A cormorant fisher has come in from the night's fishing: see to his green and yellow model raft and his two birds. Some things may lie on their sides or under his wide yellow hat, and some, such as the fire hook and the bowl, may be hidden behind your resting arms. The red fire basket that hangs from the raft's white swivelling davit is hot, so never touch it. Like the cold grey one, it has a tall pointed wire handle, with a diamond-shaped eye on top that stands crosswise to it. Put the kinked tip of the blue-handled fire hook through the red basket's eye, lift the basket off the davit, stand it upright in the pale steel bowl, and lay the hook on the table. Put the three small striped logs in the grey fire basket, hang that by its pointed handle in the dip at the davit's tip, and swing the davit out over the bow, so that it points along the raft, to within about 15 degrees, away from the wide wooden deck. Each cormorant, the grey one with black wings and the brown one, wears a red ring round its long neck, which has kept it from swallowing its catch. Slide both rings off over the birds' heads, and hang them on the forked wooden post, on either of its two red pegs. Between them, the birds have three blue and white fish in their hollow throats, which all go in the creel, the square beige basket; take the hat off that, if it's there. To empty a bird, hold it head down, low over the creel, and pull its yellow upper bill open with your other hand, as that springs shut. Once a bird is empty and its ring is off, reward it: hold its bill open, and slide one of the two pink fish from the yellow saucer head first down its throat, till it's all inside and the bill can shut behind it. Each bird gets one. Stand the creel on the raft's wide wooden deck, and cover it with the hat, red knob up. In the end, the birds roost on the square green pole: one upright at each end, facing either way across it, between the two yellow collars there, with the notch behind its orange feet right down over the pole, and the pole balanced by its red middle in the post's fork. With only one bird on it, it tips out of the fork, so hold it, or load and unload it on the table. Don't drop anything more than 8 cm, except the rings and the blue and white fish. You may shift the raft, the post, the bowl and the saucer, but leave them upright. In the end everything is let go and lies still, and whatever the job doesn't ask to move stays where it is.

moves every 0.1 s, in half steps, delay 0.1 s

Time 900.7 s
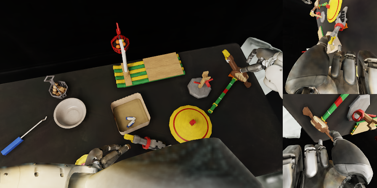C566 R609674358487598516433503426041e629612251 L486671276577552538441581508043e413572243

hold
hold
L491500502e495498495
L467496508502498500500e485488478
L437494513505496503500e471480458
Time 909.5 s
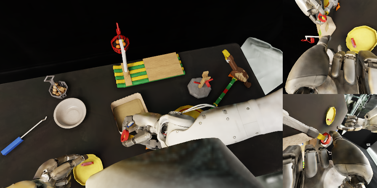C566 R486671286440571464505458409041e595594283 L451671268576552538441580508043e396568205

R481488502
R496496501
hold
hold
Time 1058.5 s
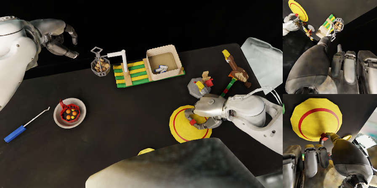C566 R551688303478597486556500417015e631617240 L447630349529595508479498598035e409588241

R500502500500500500488
R500500500500500500488
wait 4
R500476500
R502450500
R507424506
R513410507
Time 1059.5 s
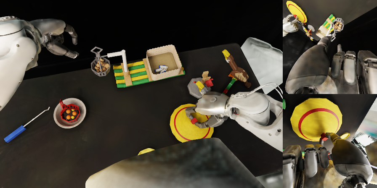C566 R551681303478596485556500417015e633614240 L447630349529595508479498598035e409588241

R514406510
R512406509
R512406509
R512406509
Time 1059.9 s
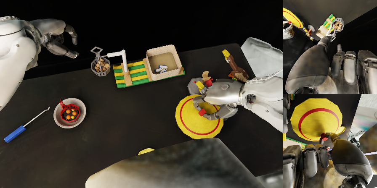C566 R553660305478596485556500417015e636605239 L447630349529595508479498598035e409588241

R507448506
R502488500
hold
hold
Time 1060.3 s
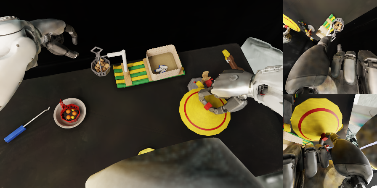C566 R555651306478597486556500417015e637601239 L447630349529595508479498598035e409588241

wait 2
R501500515502506500490e497506503
R499504553503516505490e487526519
R493508597500526508490e471546542
R481508625500532508490e453556565
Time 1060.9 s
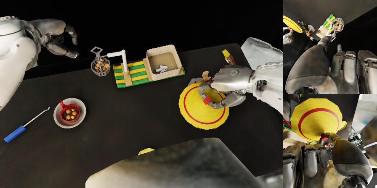C566 R555652314475596489548502412015e635605243 L447630349529595508479498598035e409588241

R466506636499534506490e437552581
R450502634498532501490e422538592
R439494623499524498490e415518592
R439488604499518496490e417502585
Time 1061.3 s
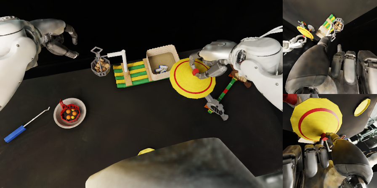C566 R547653343471595494525502403015e622614259 L447630349529595508479498598035e409588241

R451484574499514494490e433492564
R467486541499508494490e458490537
R486494515e484494515
R497500503
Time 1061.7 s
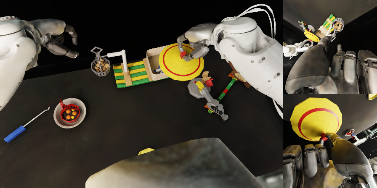C566 R539650357474597496517501401015e609613271 L447630349529595508479498598035e409588241

hold
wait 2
R492508506e493500504
R474528522497504503490e471500518
R453548540497508503490e447500532
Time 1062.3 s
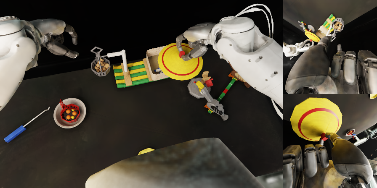C566 R537652358474596496516500401015e607613273 L447630349529595508479498598035e409588241

R444558550498510501490e431496539
R446552551500512498490e425492537
R458538545503510497490e435492529
R474520529505506497490e457494516
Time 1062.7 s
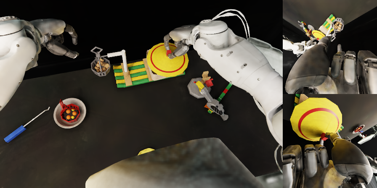C566 R527663369473596497508499400015e594612279 L447630349529595508479498598035e409588241

R491506512e484496506
hold
hold
hold
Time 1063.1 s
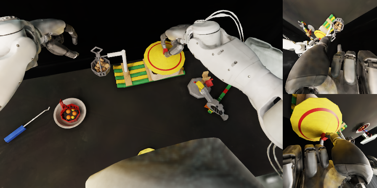C566 R525665372474597500506501400015e590611281 L447630349529595508479498598035e409588241

hold
R498506500e498502500
R496514499e494506501
R496516499e494506501
R500508500e496504499
hold
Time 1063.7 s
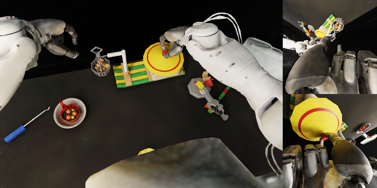C566 R524667371474597500506501400015e589612281 L447630349529595508479498598035e409588241

hold
hold
hold
R500502500500498500518
R500502500500498500518
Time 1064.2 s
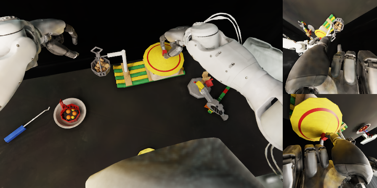C566 R525667371474597500506501400015e589612281 L447630349529595508479498598036e409588241

R500500500500500500512
hold
hold
hold
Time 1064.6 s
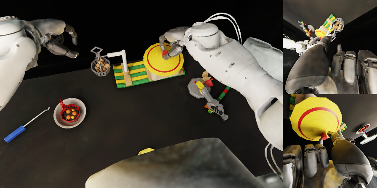C566 R525668371474597499506501400027e589612281 L447630349529595508479498598036e409588241

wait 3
R504474501
R508448500
R506464501
R502494500
hold
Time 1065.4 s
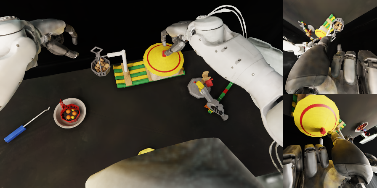C566 R526661372474597500506501400027e591610281 L447630349529595508479498598036e409588241

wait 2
R508490502
R517480504
R514486503
R502496500
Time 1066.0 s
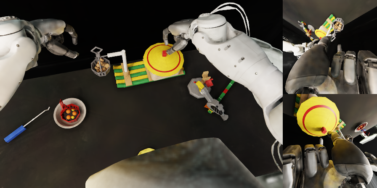C566 R528659372474597500506501400027e592609281 L447630349529595508479498598036e409588241

hold
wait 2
R508498502502498499500e506496499
R532492506510492492500e524486496
R563488505520482486500e548474489
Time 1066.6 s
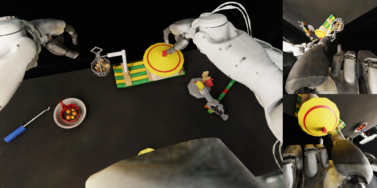C566 R529658372476597501508503400028e594608281 L447630349529595508479498598036e409588241

R590490495523474481500e569462480
R610500480523468475500e579456470
R627514459517464471500e586454459
R636528435509462473500e585458449
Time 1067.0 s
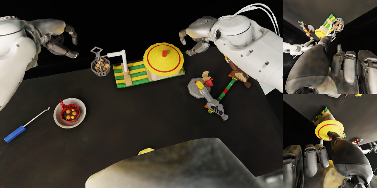C566 R549658369490599513531516406028e608600276 L447630349529595508479498598036e409588241

R634540416501464478500e580462442
R623546403495466480500e571468439
R601544401491470485500e555478444
R574534417490478491500e540486454
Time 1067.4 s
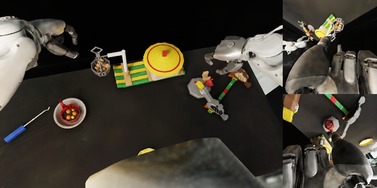C566 R575667350502599512558508419028e624593264 L447630349529595508479498598036e409588241

R546522447493488494500e524494471
R515508483e509498490
R502500499
hold
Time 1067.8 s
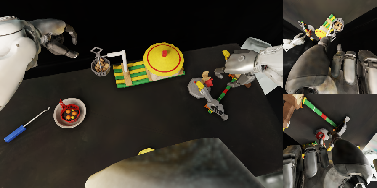C566 R583670341505600508564503423028e629591259 L447630349529595508479498598036e409588241

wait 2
R506516491503494497500e500500500
R514548475504482491500e500498500
R520568460505476487500e500498500
R515554465505480489500e500498500
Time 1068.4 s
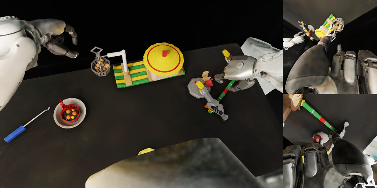C566 R585677337509599511571501430028e629591259 L447630349529595508479498598036e409588241

R506522483501490496500e500498500
hold
hold
hold
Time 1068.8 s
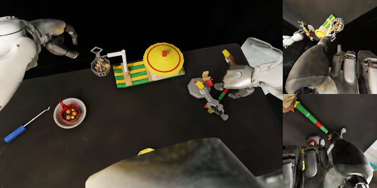C566 R587682334511599513576500435028e628591259 L447630349529595508479498598036e409588241

hold
R501516504e494508507
R508552510e483526520
R508578510e475540527
R503566505e479536519
R500528500e490516508
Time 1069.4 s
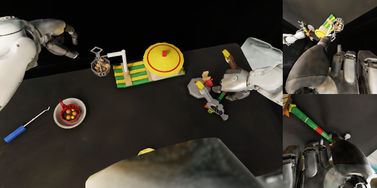C566 R588693335511599513576500435028e625596262 L447630349529595508479498598036e409588241

R500504500
hold
hold
hold
R500500500500502500471
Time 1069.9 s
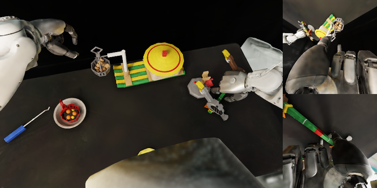C566 R588695335511599513576500435028e624597263 L447630349529595508479498598036e409588241

R500500500500502500471
R500500500500500500491
R500500500500500500491
R500500500500500500491
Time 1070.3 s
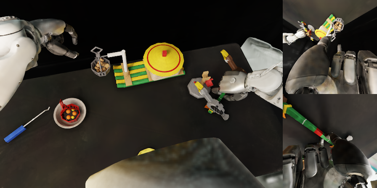C566 R588695335511599513575500434011e624597263 L447630349529595508479498598036e409588241

hold
hold
hold
hold
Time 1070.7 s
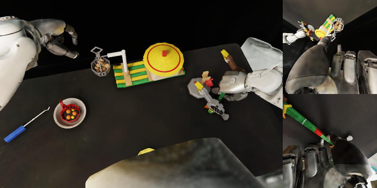C566 R588695335511599513575500434011e624597263 L447630349529595508479498598036e409588241

R500486500
R500470500
R501464502
R501464502
R502480500
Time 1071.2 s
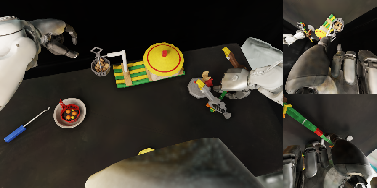C566 R588690335511599512575500434011e626595261 L447630349529595508479498598036e409588241

R500494500
hold
hold
hold
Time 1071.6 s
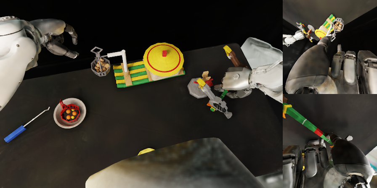C566 R588688335511599512575500434011e627594260 L447630349529595508479498598036e409588241

hold
R497454497
R495410495
R495396497
R494400492
R495440497
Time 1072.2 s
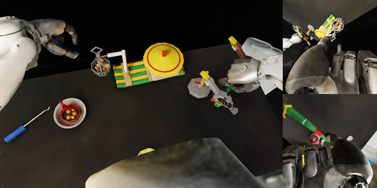C566 R587670334511599512575499434011e631590255 L447630349529595508479498598036e409588241

R500486500
hold
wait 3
R495498503501502502491e500500500
R482494514503508505491e497500505
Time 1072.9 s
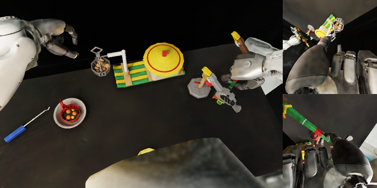C566 R586666334511599513575500434011e632588253 L447630349529595508479498598036e409588241

R465488526504518507491e493500513
R451482533506524510491e489500518
R444482536506530510491e486500523
R439482537504534507491e481500526
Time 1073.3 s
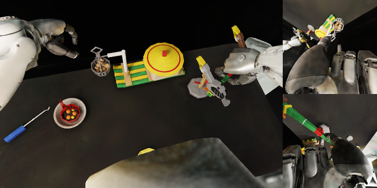C566 R578663340507599515564507423011e631588255 L447630349529595508479498598036e409588241

R440484533502536507491e478502530
R446488526499536504491e479502528
R453492517498536501491e476504529
R457494508497532497491e477504525
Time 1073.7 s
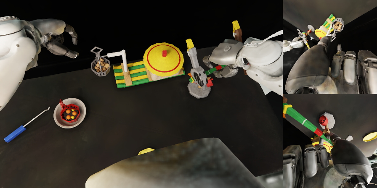C566 R567660346508599514540510409011e627589261 L447630349529595508479498598036e409588241

R465498500495528495491e478504523
R470498495496522493491e481502520
R480500491496518493491e484502517
R485500492495512495491e489502512
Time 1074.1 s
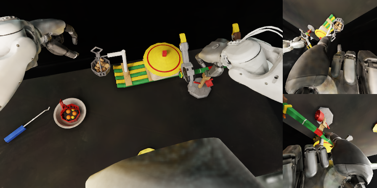C566 R560659346514599508521505402011e622589266 L447630349529595508479498598036e409588241

R491500496497506495491e492502508
R496498499e497500503
hold
hold
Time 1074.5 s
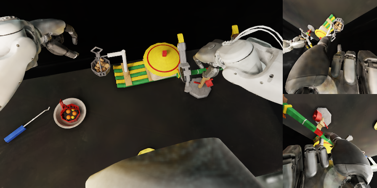C566 R558659345517598506517503401011e621590268 L447630349529595508479498598036e409588241

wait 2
R500522500e497508503
R502564499e492522508
R505570497e490524508
R503536497e495512505
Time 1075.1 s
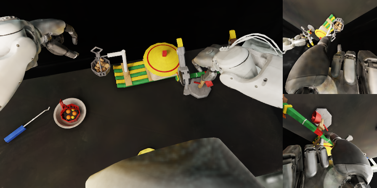C566 R559667345517598506517503401011e620592268 L447630349529595508479498598036e409588241

R500506500
hold
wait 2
R500500502500500500531
R500500502500500500531
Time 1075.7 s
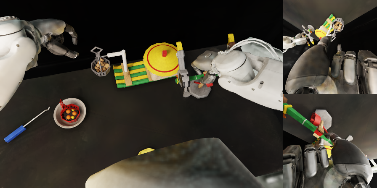C566 R559670345517598506517503401013e620593268 L447630349529595508479498598036e409588241

R498500500500500500521
hold
hold
hold
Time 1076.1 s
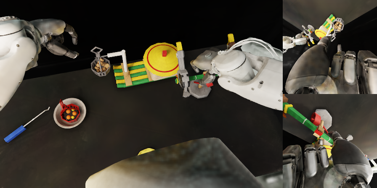C566 R559670345517598506517504401037e620593268 L447630349529595508479498598036e409588241

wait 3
R498478500
R497456497
R499438496
R502426492
R504422491
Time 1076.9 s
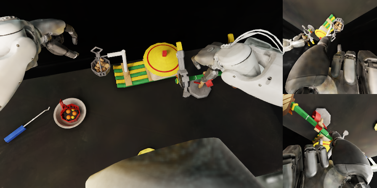C566 R558659344517598506517503401037e621590267 L447630349529595508479498598036e409588241

R505420489
R503454495
R502490500
hold
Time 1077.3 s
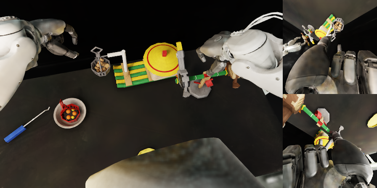C566 R558647342517598507517504401037e624586265 L447630349529595508479498598036e409588241

hold
hold
hold
hold
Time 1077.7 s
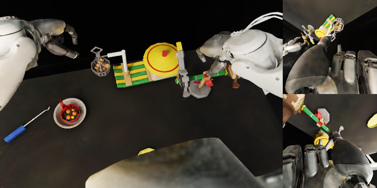C566 R558647342517598506517504401037e624586265 L447630349529595508479498598036e409588241

hold
hold
hold
hold
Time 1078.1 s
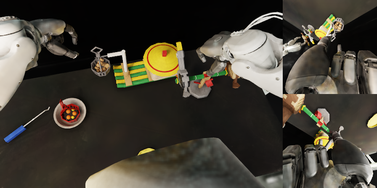C566 R558647342517598506517504401037e624586265 L447630349529595508479498598036e409588241

hold
hold
hold
hold
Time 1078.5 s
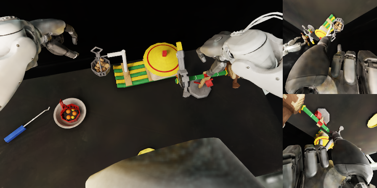C566 R558647342517598506517504401037e624586265 L447630349529595508479498598036e409588241

done
